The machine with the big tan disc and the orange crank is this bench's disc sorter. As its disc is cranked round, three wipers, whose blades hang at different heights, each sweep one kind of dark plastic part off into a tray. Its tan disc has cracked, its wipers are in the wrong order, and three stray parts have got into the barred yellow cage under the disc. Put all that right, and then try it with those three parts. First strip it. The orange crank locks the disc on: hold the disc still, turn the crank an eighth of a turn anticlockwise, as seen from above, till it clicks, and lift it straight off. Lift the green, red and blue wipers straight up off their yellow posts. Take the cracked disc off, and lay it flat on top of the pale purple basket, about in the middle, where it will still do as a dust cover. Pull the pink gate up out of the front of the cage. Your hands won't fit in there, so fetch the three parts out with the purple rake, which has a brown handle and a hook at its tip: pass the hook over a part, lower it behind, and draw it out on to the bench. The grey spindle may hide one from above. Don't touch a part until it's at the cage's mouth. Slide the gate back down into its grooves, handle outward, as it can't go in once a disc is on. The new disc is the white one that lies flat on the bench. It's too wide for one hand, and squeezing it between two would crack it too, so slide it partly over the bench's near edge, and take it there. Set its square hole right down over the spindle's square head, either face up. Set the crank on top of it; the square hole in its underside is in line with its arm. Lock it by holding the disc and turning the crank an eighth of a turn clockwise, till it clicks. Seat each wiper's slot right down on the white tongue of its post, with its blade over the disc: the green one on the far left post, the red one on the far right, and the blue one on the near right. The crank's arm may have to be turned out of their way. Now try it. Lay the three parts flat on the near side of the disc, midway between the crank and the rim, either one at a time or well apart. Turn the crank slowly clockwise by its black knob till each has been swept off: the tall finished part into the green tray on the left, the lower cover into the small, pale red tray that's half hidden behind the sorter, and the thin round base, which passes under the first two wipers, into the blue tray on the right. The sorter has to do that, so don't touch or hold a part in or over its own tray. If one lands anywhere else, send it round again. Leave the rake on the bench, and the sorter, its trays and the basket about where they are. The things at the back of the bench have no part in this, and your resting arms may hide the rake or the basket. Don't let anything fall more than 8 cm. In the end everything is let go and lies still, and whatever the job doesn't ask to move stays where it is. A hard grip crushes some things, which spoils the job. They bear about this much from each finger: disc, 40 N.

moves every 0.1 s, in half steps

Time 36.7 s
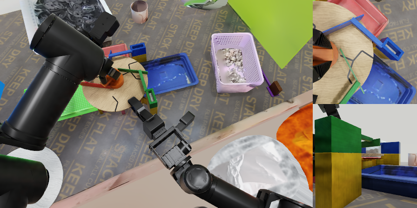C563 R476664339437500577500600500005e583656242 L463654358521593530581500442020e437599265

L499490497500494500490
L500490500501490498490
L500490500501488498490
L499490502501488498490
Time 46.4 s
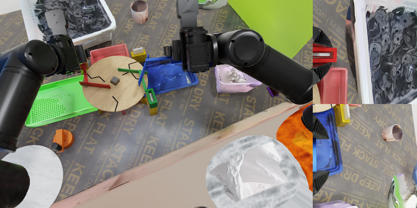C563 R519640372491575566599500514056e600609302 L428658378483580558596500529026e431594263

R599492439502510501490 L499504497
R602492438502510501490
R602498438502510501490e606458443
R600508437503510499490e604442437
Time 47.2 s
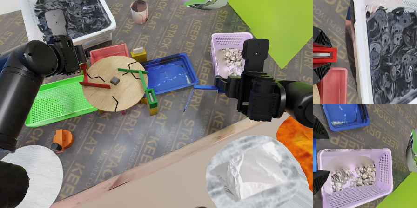C563 R558650349500574568600501498056e637592277 L427658378483580558596500529026e431595263

R576584446497506497490
R573584450499506497490
R556574463499506497490
R536564472
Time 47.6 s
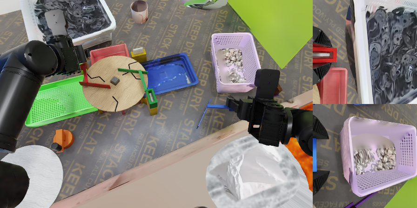C563 R571667340503574567600501495056e641585272 L427658378483580558596499529026e431595262

R518540489
R509526497
R499518502
R499516502
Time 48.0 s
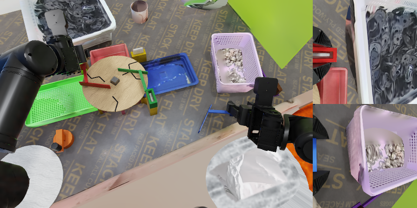C563 R572673339504575567600500494056e641587271 L427658378483580558596499529026e431595262

R499506502
hold
R501498503
R501498503
R501496503
R501496503
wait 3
R499498502500502500518 L499488502
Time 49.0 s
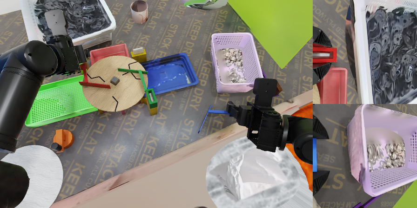C563 R573673339504574567600500494056e641588271 L427658378483580558596499529026e431594263

R497498501500502500518 L499472504
R496476501500498500516 L498448506
R499456497500498500508 L499426508
R494440492510480503500 L516428509502504501490
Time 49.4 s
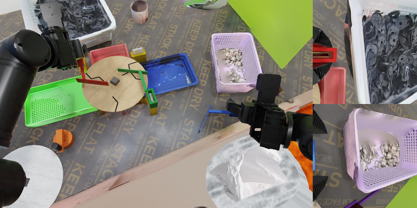C563 R573668340504574567600500494073e641585271 L427652377483581556596500529026e431591263

R489440482517462505500 L534436511504506501490
R498454472518456504500 L575448515504514499490
R498464468518454504500 L608456517504520499490
R501466469518454502500 L628460513503524499490
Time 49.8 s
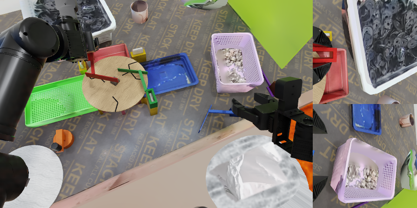C563 R568654336472560575594504533073e642561263 L442645378488581558598501519026e434588265

R501468469518454504500 L630462508503526499490
R506472475516462503500 L626464494504526499490
R510476480515468500500e488466492 L627470484504526499490
R507490490508482501500e491482501 L625482470503528499490
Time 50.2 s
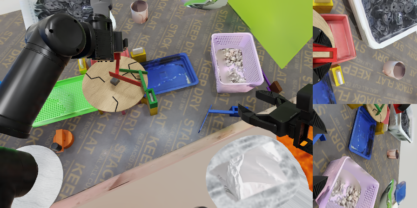C563 R567647331449550570581500559073e639551259 L467641375499581559600501501026e437588266

R511506497 L623488462503528499490
R504506499 L623488457503528499490
R504506499 L621488455503528499490
R504506501 L622494453503528499490
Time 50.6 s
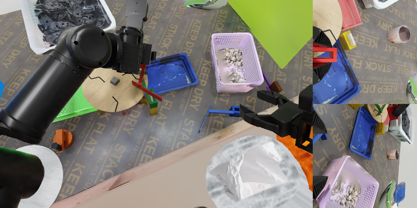C563 R568647331449549570581500559073e639550260 L491641366510580559598501482026e438592266

R503504499 L619504450501528498490
R503502499 L607526442501526498490
L598540437503524499490
L583560432502522501490
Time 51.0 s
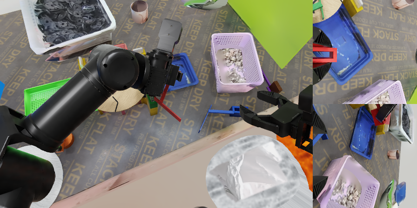C563 R568647331449550570581500559073e639551260 L512648353521580556594500465026e440599266

L570570432500520500490
L564576432501518498490
L564574432501518498490
L550564447501514498490
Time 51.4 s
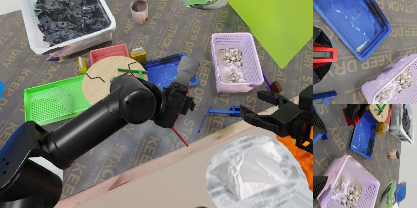C563 R568647331449550570581500559073e639550260 L522663341527580553589500455026e440608263

L536552465501510498490
L517534486
L508520496
L505512504
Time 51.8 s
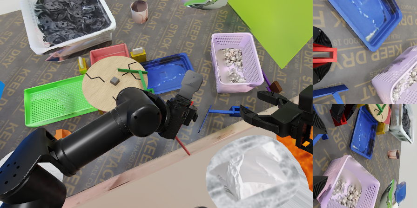C563 R568647331449550570581500559073e639550260 L527673336529581552587500451026e441613261

L503512505
L503504505
L503496503
L503496503
L503496503
L503496503
L503496503
L504496501
L502496501
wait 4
L502498501500500500519
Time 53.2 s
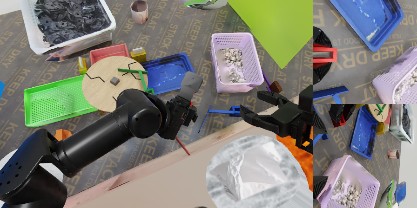C563 R568647331449550570581500559073e639550260 L527674337529580552587500451026e441614261

L502498501500500500519
L500476500500500500517
L496456501500500500508
L482432505503510499532
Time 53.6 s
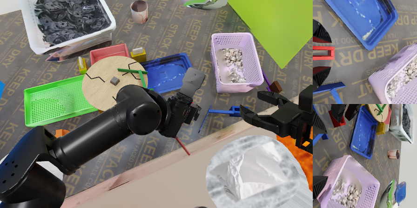C563 R568647331449550570581500559073e639550260 L527667336531580551586499449047e440610262

L465424504503522499530
L443412509505532497522
L432404508505540497508
L421422511507544498500
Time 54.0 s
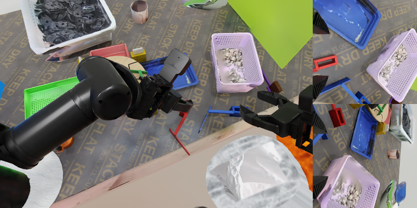C563 R568647331449550570581500559073e639550260 L519652336544578543572497431072e430599261

L424440509507546498500
L419472504504546499500
L419484504504548499500
L426500502502540501500
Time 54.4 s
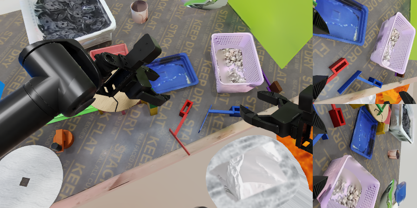C563 R568647331449550570581500559073e639550260 L503643337562575525538499408072e418587255

L436506505502530501500
L463508505500514500500
L481508507e497510497
L496504501e500510500
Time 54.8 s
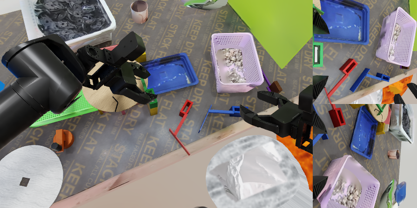C563 R568647331449550570581500559073e639550260 L497643338564575520529500404072e416587253

L501504498
L501506498
L498506499
L498504499
